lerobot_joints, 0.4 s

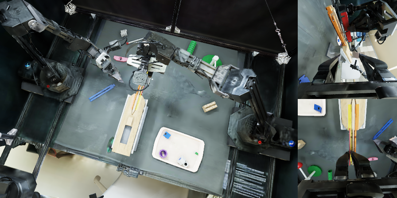R joints -15 39 -42 15 96 -102, 80 49 160, -26 -1 -97, 2 100 -2, 2. L joints 53 7 64 -98 80 79, 46 158 148, -46 -88 -9, -18 -1 98, 62. Camera -204 -40 936, 24 7 -97, 26 -97 0
{"right_j1.pos": -15.0, "right_j2.pos": 38.8, "right_j3.pos": -42.0, "right_j4.pos": 15.2, "right_j5.pos": 96.1, "right_j6.pos": -101.7, "right_grip.pos": 3, "left_j1.pos": 52.6, "left_j2.pos": 6.8, "left_j3.pos": 63.5, "left_j4.pos": -97.8, "left_j5.pos": 80.2, "left_j6.pos": 78.6, "left_grip.pos": 99}

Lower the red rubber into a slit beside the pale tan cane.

{"right_j1.pos": -15.0, "right_j2.pos": 38.7, "right_j3.pos": -42.8, "right_j4.pos": 15.7, "right_j5.pos": 96.1, "right_j6.pos": -102.2, "right_grip.pos": 0, "left_j1.pos": 52.6, "left_j2.pos": 7.8, "left_j3.pos": 63.8, "left_j4.pos": -97.4, "left_j5.pos": 80.5, "left_j6.pos": 78.3, "left_grip.pos": 100}
